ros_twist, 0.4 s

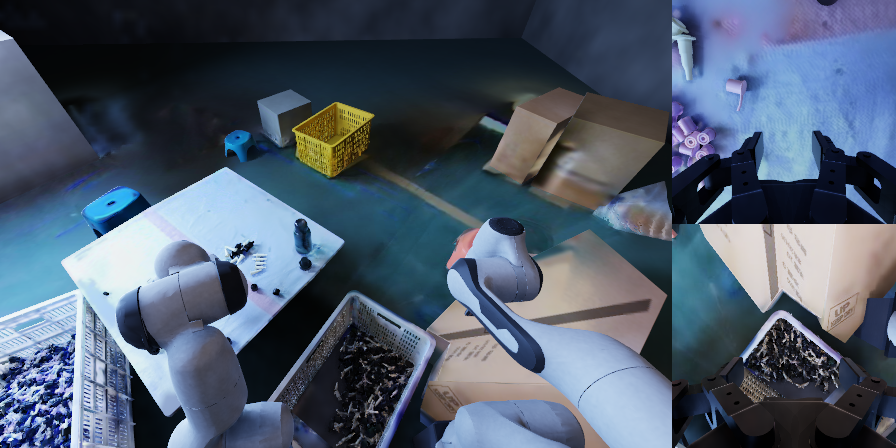R 326 -299 311, 0 -3 -100, -100 -5 0, 85. L 481 558 74, 4 0 -100, -70 -71 -3, 44. Camera -89 80 1114, 67 -1 -74, -2 -100 -1

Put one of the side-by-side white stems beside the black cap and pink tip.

right_twist: {linear: {x: 0.000, y: 0.000, z: 0.000}, angular: {x: 0.00, y: 0.00, z: 0.00}}
right_gripper: {position: 0.085}
left_twist: {linear: {x: 0.095, y: -0.069, z: -0.004}, angular: {x: 0.00, y: 0.00, z: -0.27}}
left_gripper: {position: 0.044}
